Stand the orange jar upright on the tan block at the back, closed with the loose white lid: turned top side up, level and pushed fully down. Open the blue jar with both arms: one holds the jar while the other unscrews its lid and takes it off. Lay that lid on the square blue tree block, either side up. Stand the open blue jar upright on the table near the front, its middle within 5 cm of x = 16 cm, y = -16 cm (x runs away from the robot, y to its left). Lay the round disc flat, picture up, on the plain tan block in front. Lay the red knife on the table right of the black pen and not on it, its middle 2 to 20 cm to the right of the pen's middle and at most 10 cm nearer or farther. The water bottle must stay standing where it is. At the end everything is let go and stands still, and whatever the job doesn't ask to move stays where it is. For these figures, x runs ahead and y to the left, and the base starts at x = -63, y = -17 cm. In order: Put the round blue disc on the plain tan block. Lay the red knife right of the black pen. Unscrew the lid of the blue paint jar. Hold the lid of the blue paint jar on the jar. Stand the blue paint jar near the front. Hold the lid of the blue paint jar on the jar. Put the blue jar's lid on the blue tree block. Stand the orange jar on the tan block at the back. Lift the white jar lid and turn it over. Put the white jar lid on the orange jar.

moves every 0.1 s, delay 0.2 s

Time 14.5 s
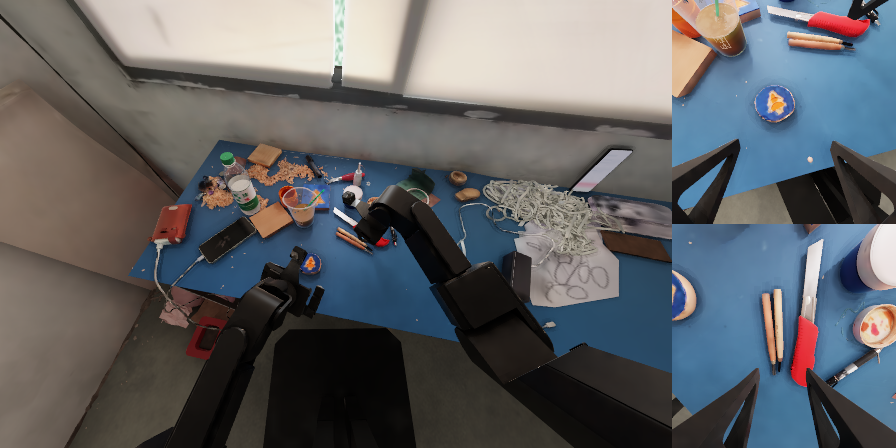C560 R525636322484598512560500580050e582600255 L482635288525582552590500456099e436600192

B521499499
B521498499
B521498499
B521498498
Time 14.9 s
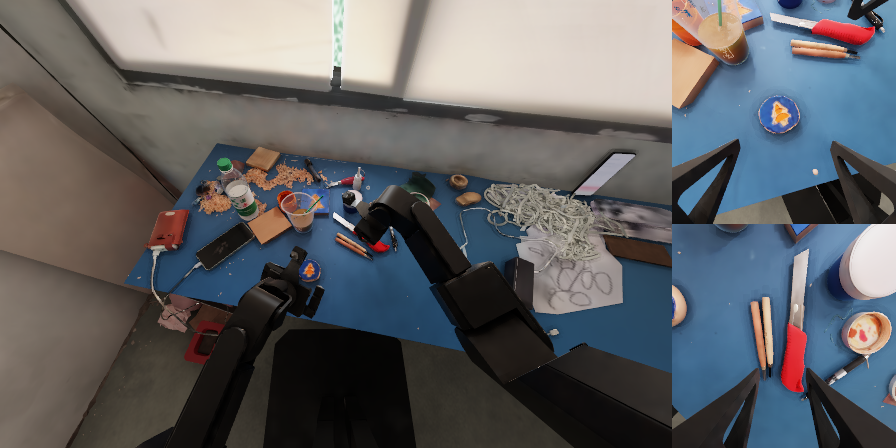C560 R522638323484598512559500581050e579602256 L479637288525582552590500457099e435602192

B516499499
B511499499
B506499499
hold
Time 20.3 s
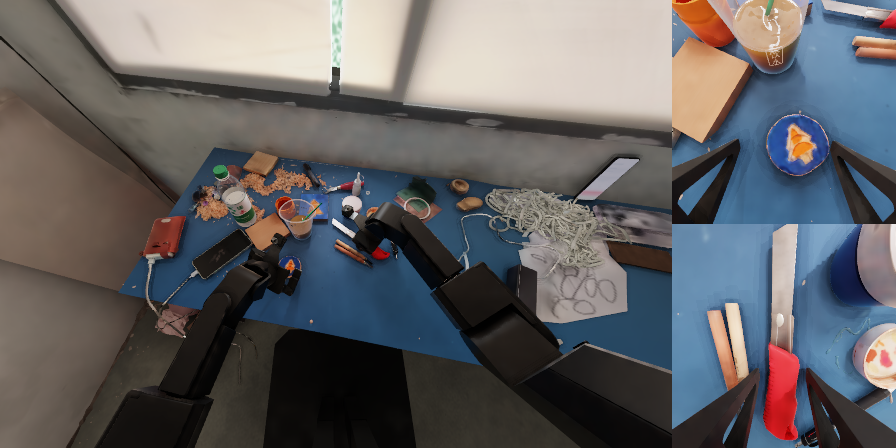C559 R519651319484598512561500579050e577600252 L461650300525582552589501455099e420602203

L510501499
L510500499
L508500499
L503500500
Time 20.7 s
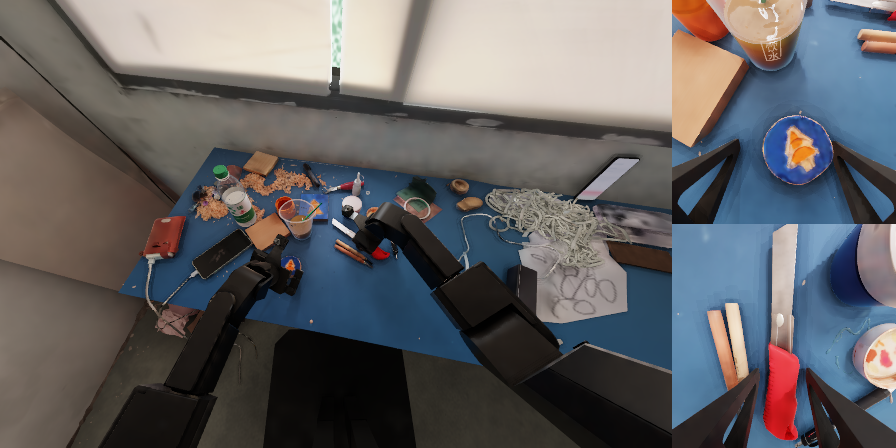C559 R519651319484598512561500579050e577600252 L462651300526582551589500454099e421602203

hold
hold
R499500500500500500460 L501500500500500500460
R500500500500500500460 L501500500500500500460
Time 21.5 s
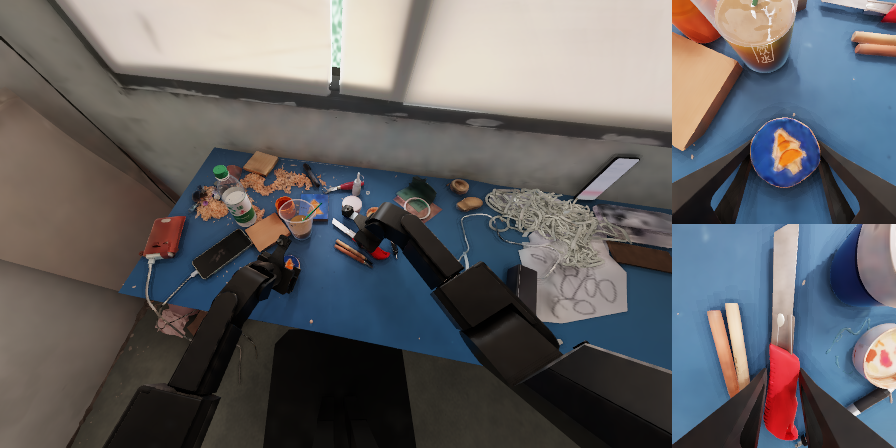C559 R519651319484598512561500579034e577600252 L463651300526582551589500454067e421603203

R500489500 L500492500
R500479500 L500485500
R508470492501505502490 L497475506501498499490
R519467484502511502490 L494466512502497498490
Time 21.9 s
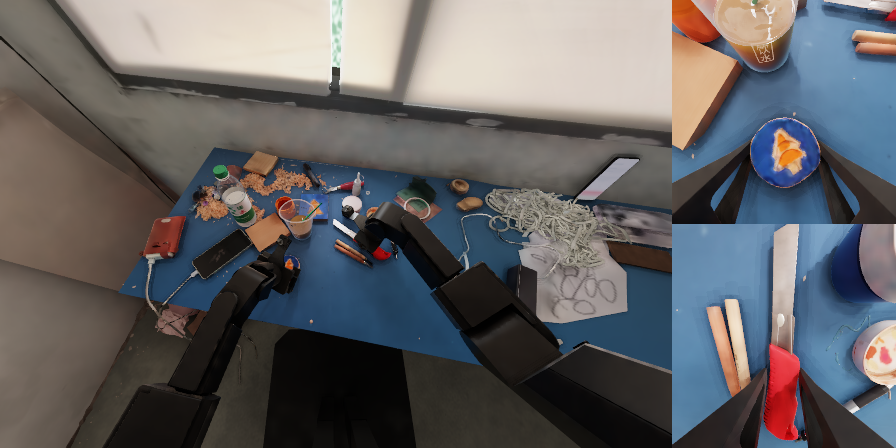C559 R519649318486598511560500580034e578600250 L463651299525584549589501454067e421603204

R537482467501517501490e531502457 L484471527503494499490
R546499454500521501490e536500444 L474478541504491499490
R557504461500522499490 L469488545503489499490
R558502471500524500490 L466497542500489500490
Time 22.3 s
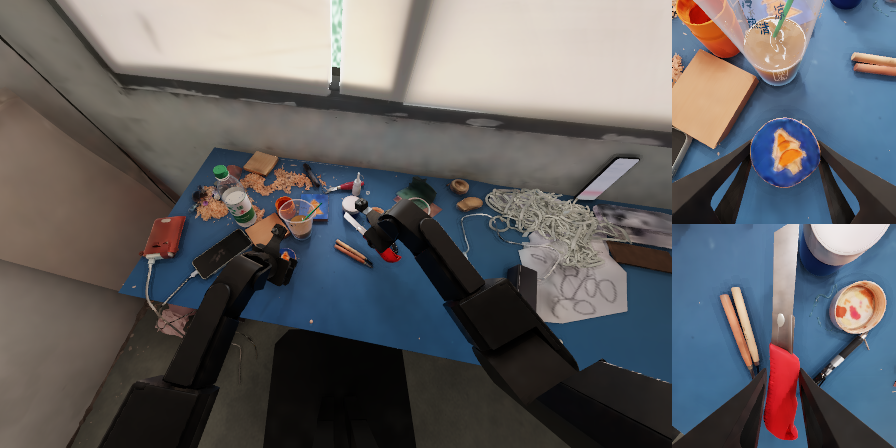C559 R531641309488598516577500564034e584601240 L459641308523582552591500460067e421603208

R562499492501524500490 L469503535498490500490
R565499503501523499490e528487482 L470501535499490500490
R556505506500519499490e525487492 L476505527500492500490
R547511504499514498490 L481509520500493499490
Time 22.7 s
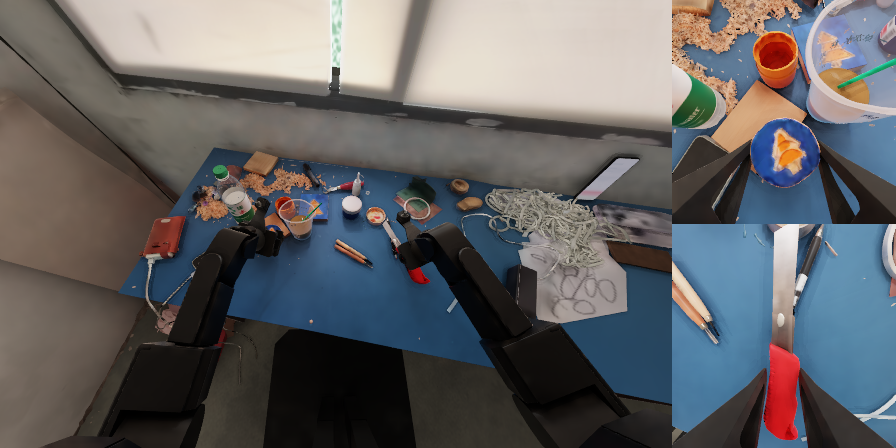C559 R553642304492598520594501534034e593599225 L448640323515582555596501472067e421604219

R526518500498509500490 L488515508498496499490
R512522496498504500490 L493516503
R505522493e505497499 L497514501
R503521492e506497500 L498512500
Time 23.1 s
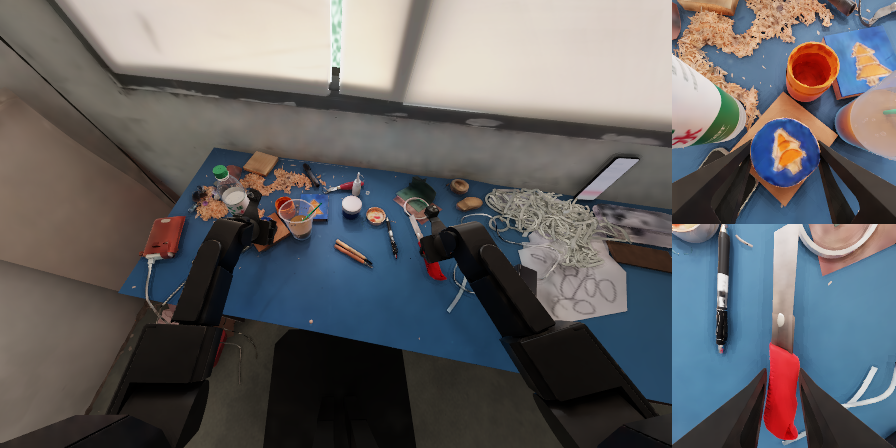C559 R564645307496597522597498523034e598597224 L443643328512582556597501478067e421604224

R503514493 L499507500
R505507495 L498502500
R504504496
R504503496
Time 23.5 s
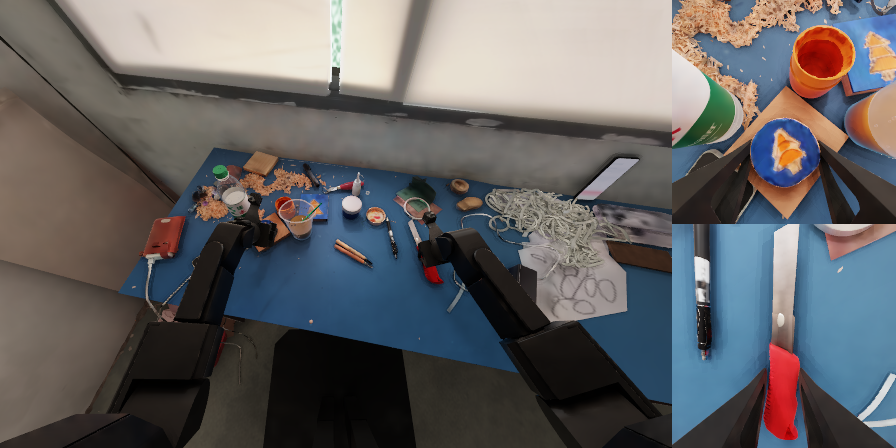C559 R564650306496598521598499522034e598596225 L443647328512582555598500479067e421604225

R504503496
R503503496
R503502497
R501502498
R501501498
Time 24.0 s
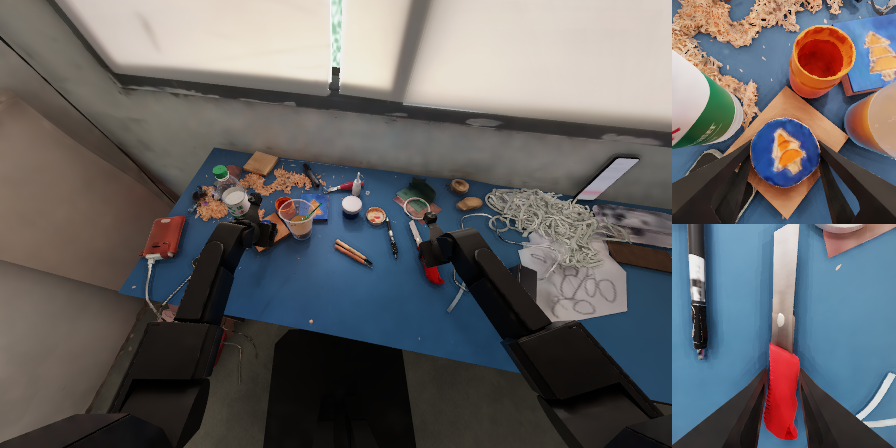C559 R565650306497598521598499522034e599596225 L443647328512582555598500478067e421604225

R500501498
hold
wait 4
R500500500500500500540 L500500500501500500520
R500500500500500500540 L500500500501500500520
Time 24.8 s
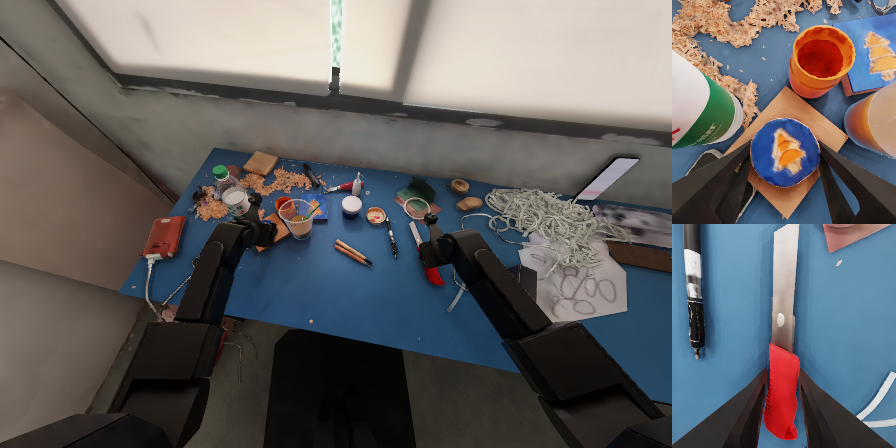C559 R565651306497598520598499522034e599596224 L443647328512582555598500478067e421604225

R500500500500500500540 L499501499500500501519
R500500500500500500540
R500500500500500500528
R500500500500500500515
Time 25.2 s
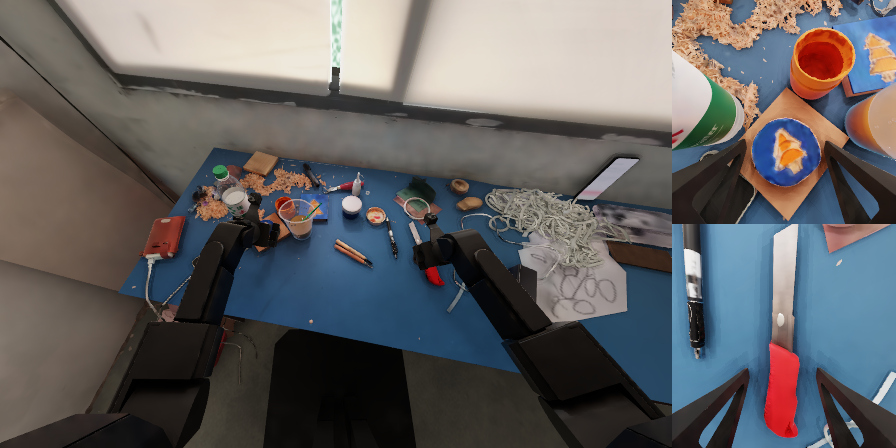C559 R565651306497598520598499522085e599596224 L443647329512582556598500478085e421604225

hold
hold
hold
hold
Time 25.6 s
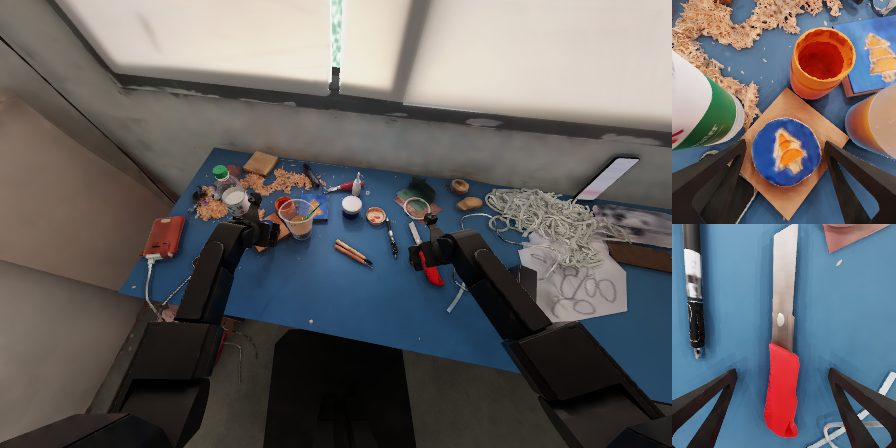C559 R565651306497598520598499522099e599596224 L443647329512582556598501478085e421604225

R500491500 L500488498
R500481500 L500477497
R493470506507501501500 L500455498
R486465510512502501500 L498443496
R474475512519503501500e489507491 L503435500502502500500
R464486515525504502500e477513487 L508433504501504501500
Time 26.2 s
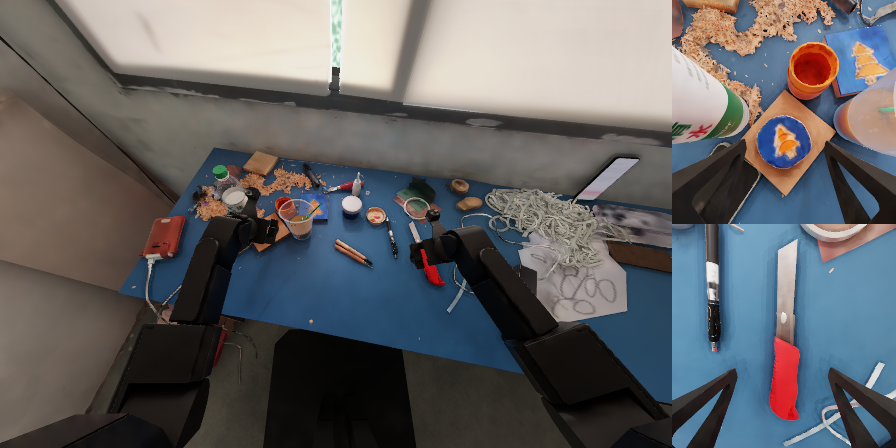C559 R564643306498597525598497520099e598596223 L443635327512584553598500478085e421604226

R452497509523503503500 L526448524499511504500
R449500507522504504500 L542462541498516507500
R454498511523505503500 L554484544493519508500
R457500511523505503500 L556501539489519507500e511479573
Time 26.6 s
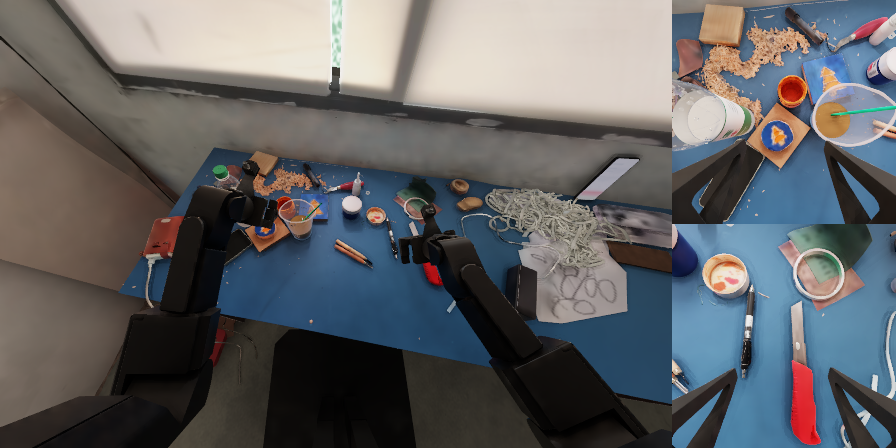C559 R552638313500581559599492511099e590601218 L452616333513587548594504466085e422602238

R458505509521505503500 L562508530487519508500e516476567
R458507508520505502500 L561506525487519509500
R458506510521506502500 L567505517488519508500
R458506510521506502500 L570505509488519507500
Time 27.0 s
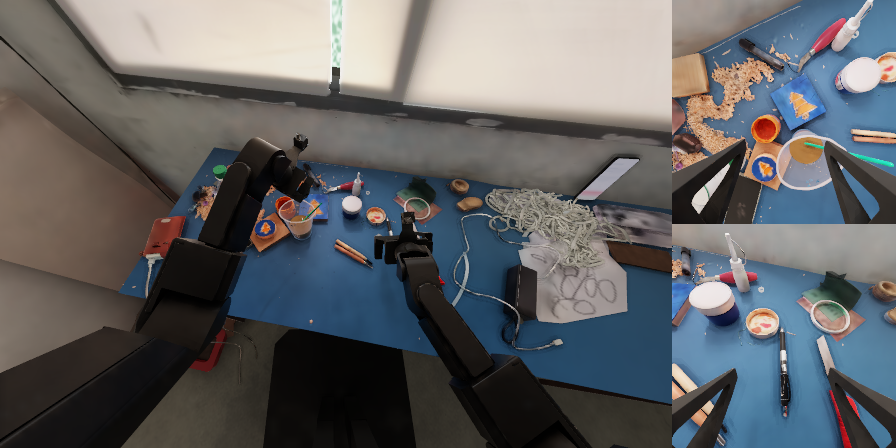C559 R537635319504553584600492500099e573606213 L474615346512594531581509442085e427592266

R458508509520505501500 L560506504489520512500
R459509510520505501500 L561507502488519511500e535448556
R463508510517504501500 L547520501489518511500
R467506513514504502500 L531534501490517511500
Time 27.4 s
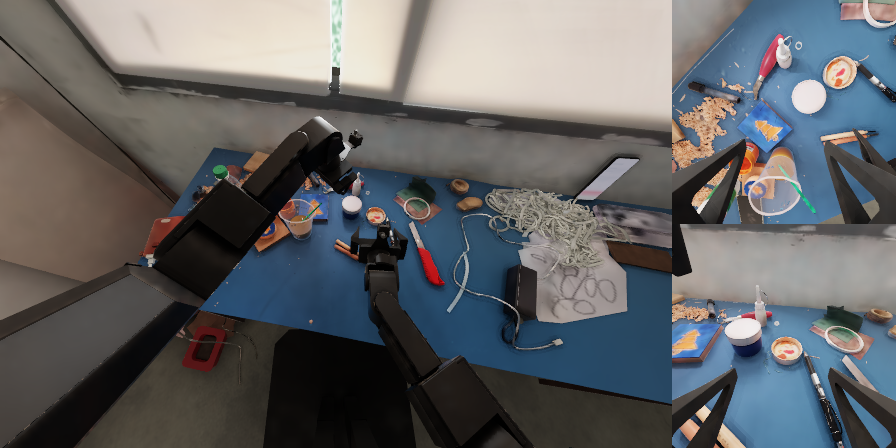C559 R523635322511520597599495490099e557609214 L502616347510599512561504421085e437578287

R477502511510503501500e482500525 L508541499490509508500
R484504509506502501500e491500524 L495536499492504507500e515482512
R487498508505499499500 L492517501496501504500e504485509
R496501505 L490503506500500504500
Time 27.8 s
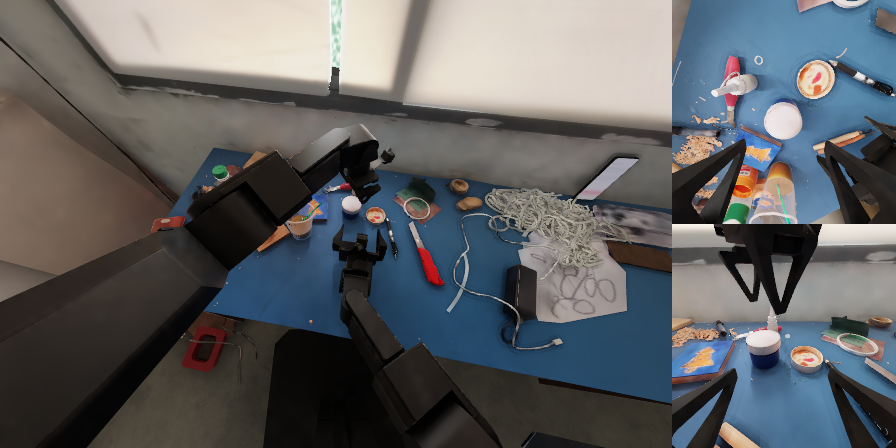C559 R513636325515504599599500485099e547609219 L513628346504600500545498411085e450569296

R497499504 L495499503
R498497504 L496500502
R498497504 L496500502
R498497504 L496500502
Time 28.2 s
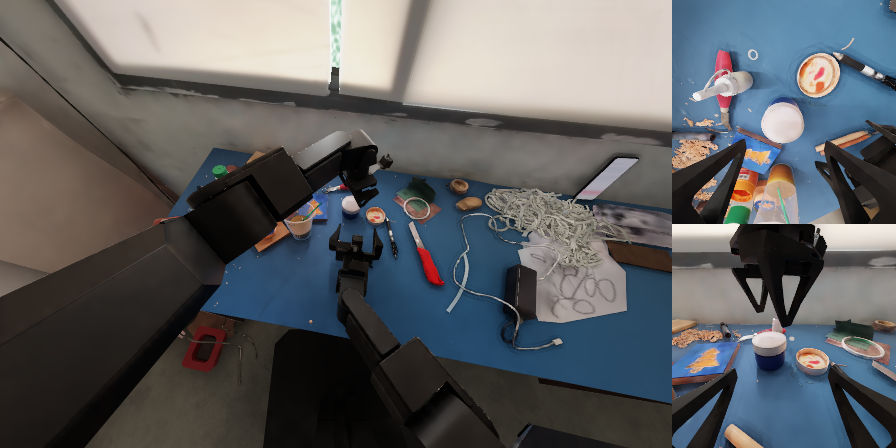C559 R513637325515504599599499485099e547609221 L511629347500600500544500410085e450566298

R498497504 L496500502
R498497503 L497500502
R498498501 L498500501
R498499501
R498499501
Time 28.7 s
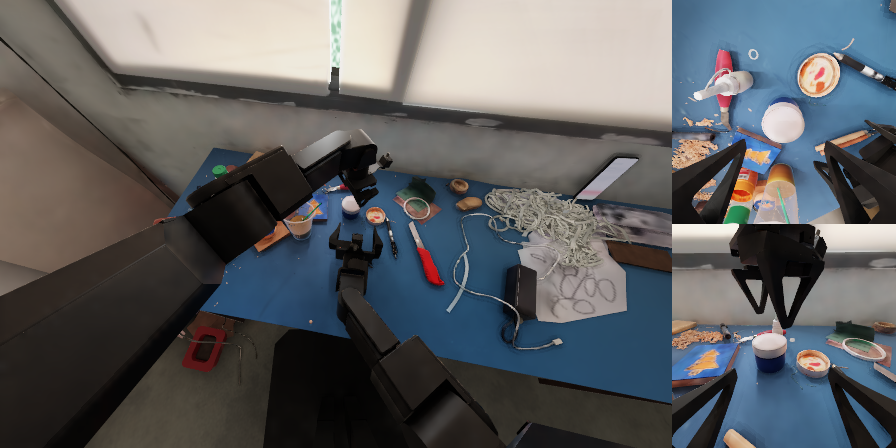C559 R513636326515503599599499485099e546609222 L511629347501600500545500410085e450566298

hold
hold
hold
hold
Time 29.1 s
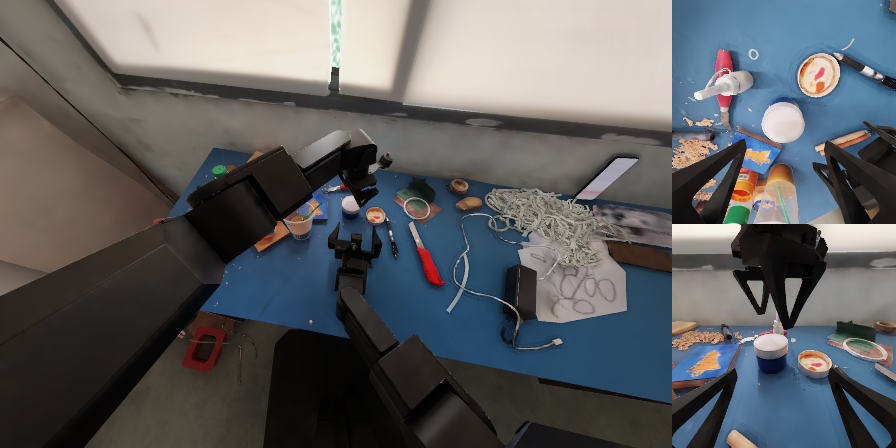C559 R513636326515503599599499485099e546609222 L511629347501600500545500411085e450566298

hold
hold
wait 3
L499510501500500500515
L498521501500500500515
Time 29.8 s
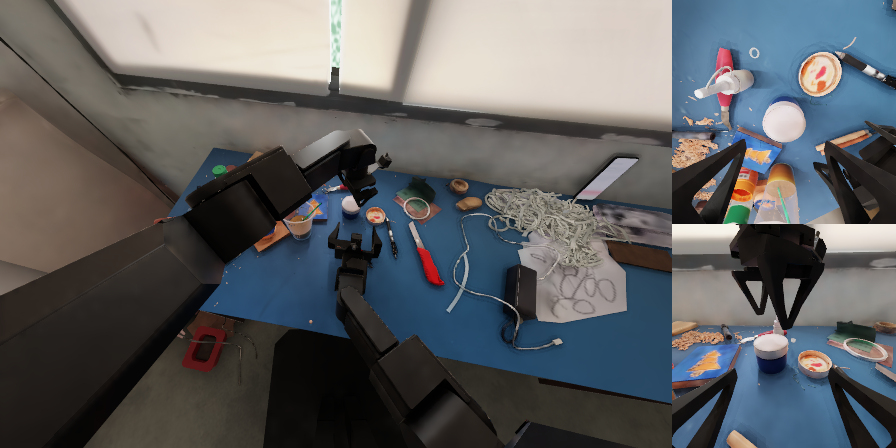C559 R513636326515503599599499485099e546609222 L511629347501600500545500411085e450566298

L496527500499500502509
L498528497
L505524495
L510520494
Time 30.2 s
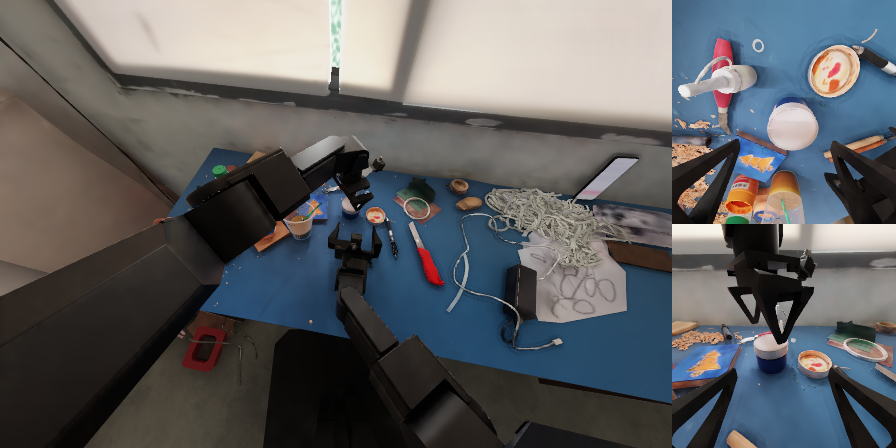C559 R513636326515503599599499485099e546609222 L507635349501600500546499411099e451566298

L509512494e512497501
L507506494e507497501
L507500497
L506498500
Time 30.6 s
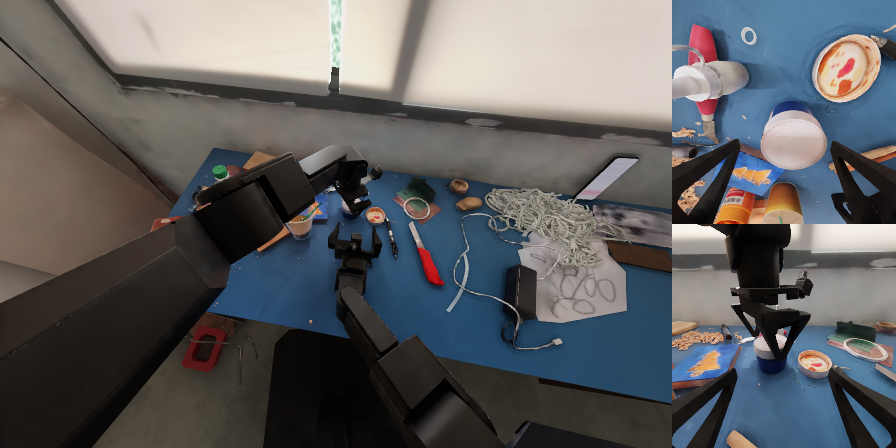C559 R513636326515503599599499485099e546609222 L508642348500600499546499411099e454566298

L506499499
L506499498
L506499498
L506499499
L506499499
L503499499
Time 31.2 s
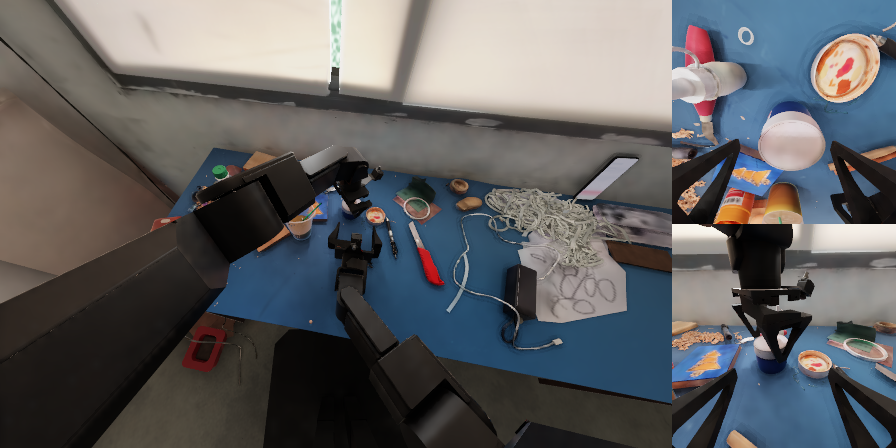C559 R513636326515503599599499485099e546609222 L508642348500600499545499411099e455565298

hold
hold
hold
L499500501500500500460
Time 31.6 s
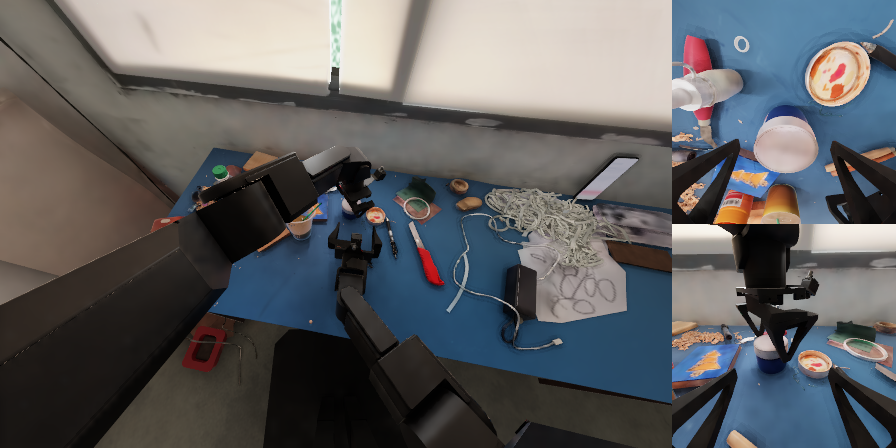C559 R513636326515503599599499485099e546609222 L510642347501600499545499411099e456565298

L499500501500500500460
L498500501500500500460
L498500500500500500460
L498501501500499500460
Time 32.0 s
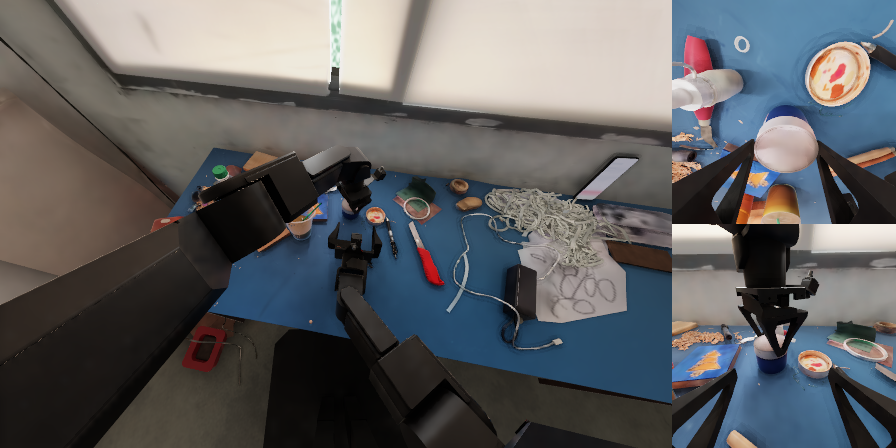C559 R513636326515503599599499485099e546609222 L510642348501600499545499411062e456565298

L500500500500500500460
L500500500500500500460
L499490500
L500479499500501500490
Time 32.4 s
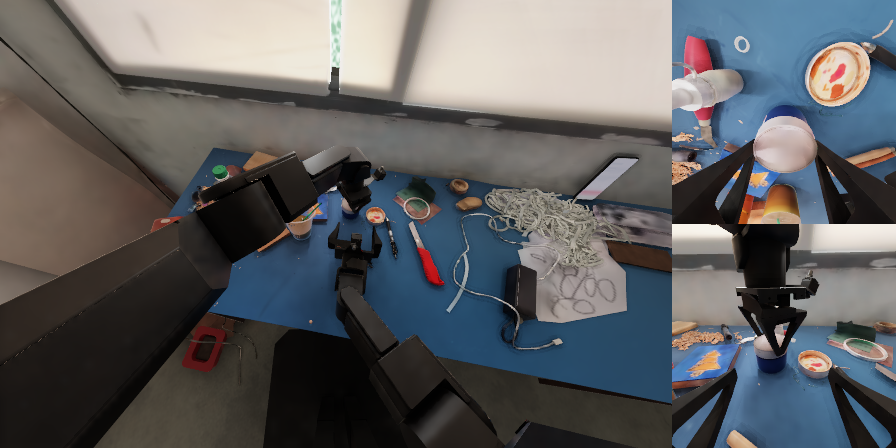C559 R513636326515503599599499485099e546609222 L510642348501600499545499411062e455565298

L507476493501511498490
L510479488501519497490
L510484485501522498490
L508487485501521499490
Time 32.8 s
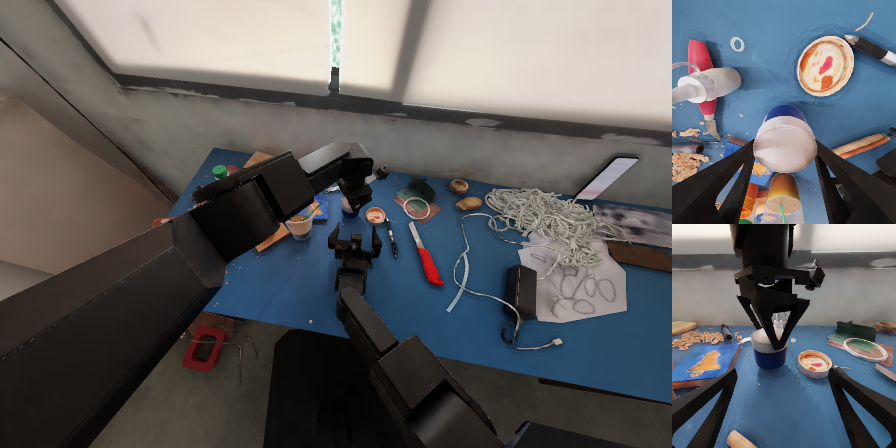C559 R513636326515503599599499485099e546609222 L511636344500600498533498406062e452565299

L505491489501516499490e494488507
L504493492501511499490e495487507
L497494499502506502490
L499496499
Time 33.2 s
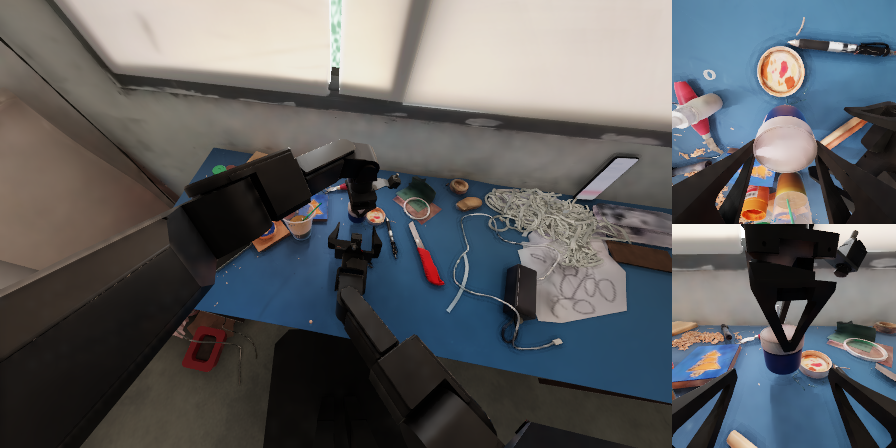C559 R513636326515503599599499485099e546609222 L514633339501600498512498401062e451563300

L500498500
hold
hold
hold
hold
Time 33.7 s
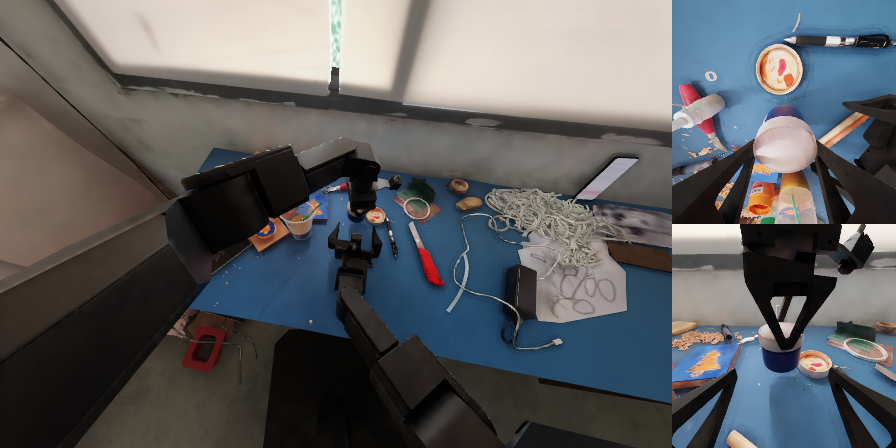C559 R513636326515503599599499485099e546609222 L514632339500600499509499400062e451561301

hold
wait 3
R501500508
R502499516
R503498525
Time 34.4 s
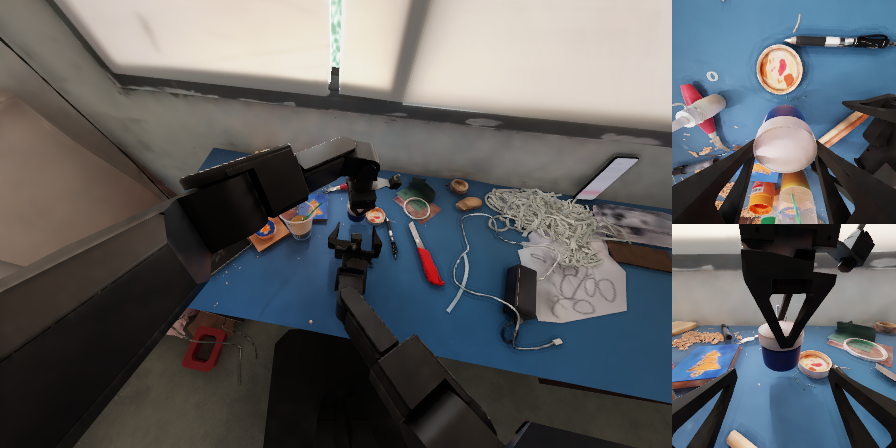C559 R513636327515503599599499485099e546609224 L514632339500600499509499400062e450561301

R504500526e507498530
R504503522e509498529
R501501519500497497500
R509505515
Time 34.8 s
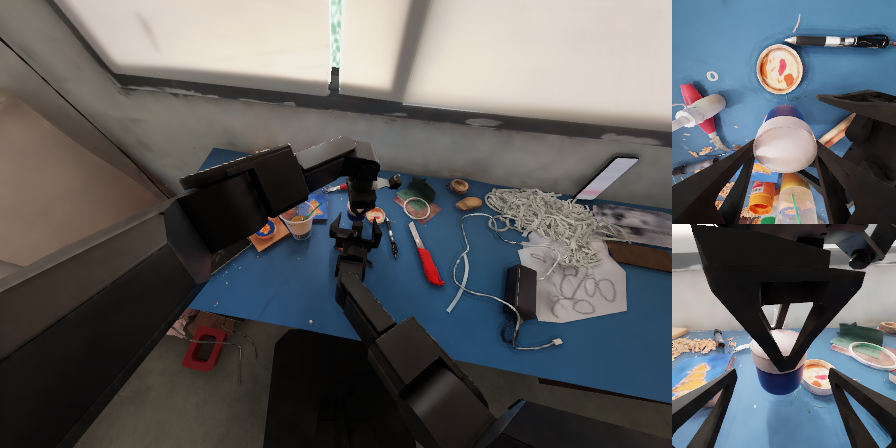C559 R512635336516503599599502484099e546609231 L514632339500600499509499400062e450561301

R511507513
R509506507
R508504503
R508505499
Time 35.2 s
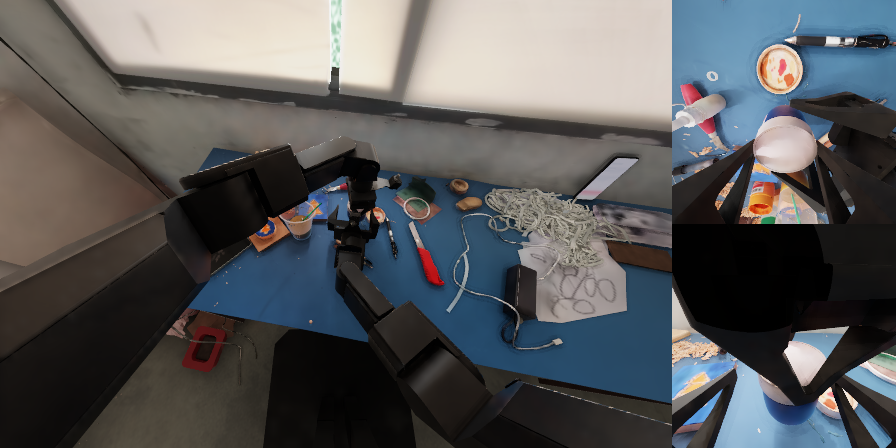C559 R512635342514503599599500486099e547608237 L514632339500600499509499400062e450561301

R507505499
R508505499
R508505499
R507504499
R504503499
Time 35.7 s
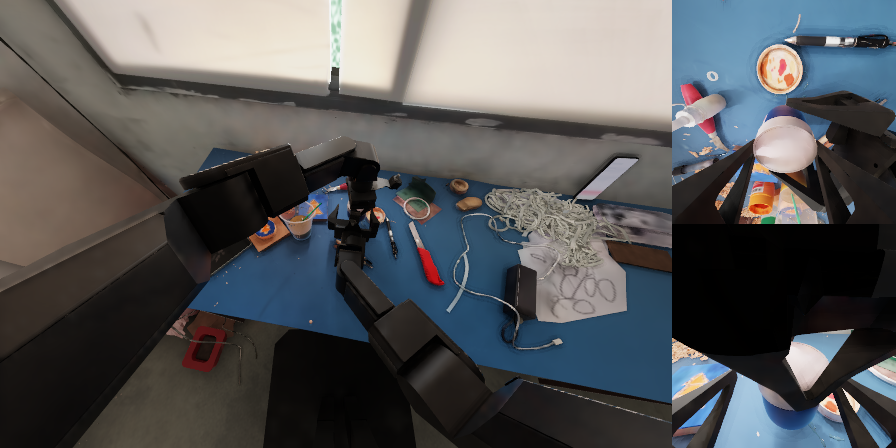C559 R513635342514503599599499486099e547608238 L514632339500600499509499400062e450561301

R501501499
hold
hold
R501500500500500500460
R501500500500500500460
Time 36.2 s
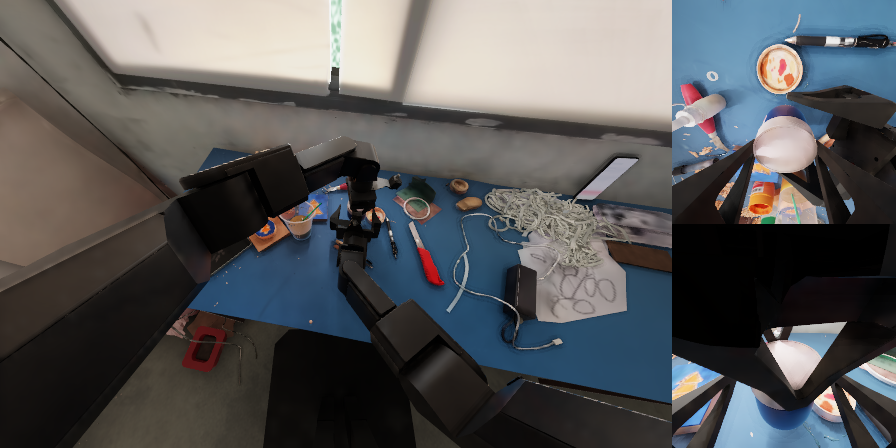C559 R514636342514503599599499486099e548608238 L514632339500600499509499400062e450561301

R501500500500501500460
R500499500500500501460
R499500500500500501460
R499499500501500500460
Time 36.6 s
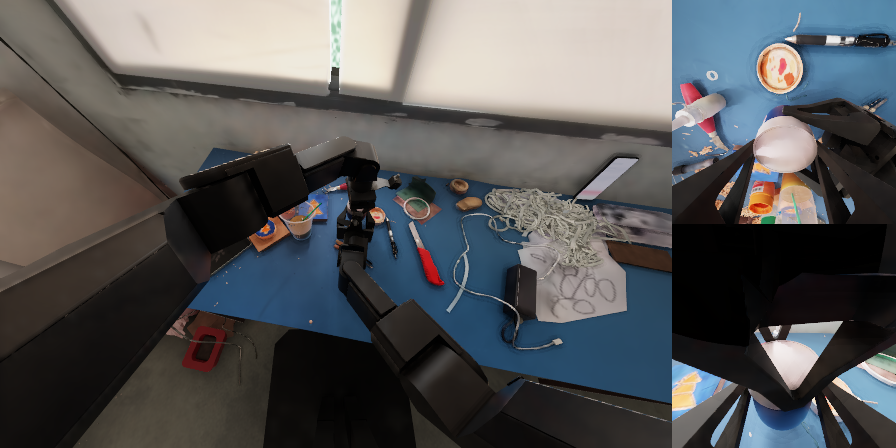C559 R514636342514503599599499486061e548608238 L513632339500600499509499400062e450561301

R499500500500500500460
R499500500 L499500499500495500490
L500500499500490500490
L502501498500483499490
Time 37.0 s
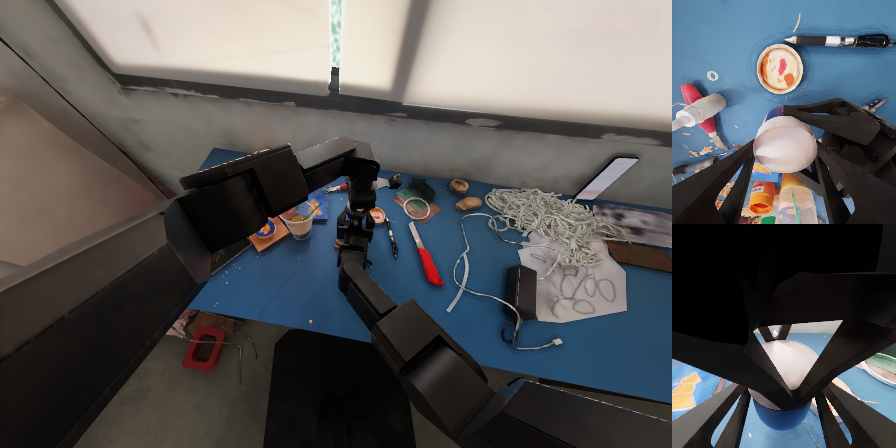C559 R514636342514503599599500486061e548608238 L513632339499600500510500400062e450562301

L502501498499478498490
Re506499507 L502501496499474498490e494508495
Re508498508 L502502496499472498490e496507496
L500501497500474500490
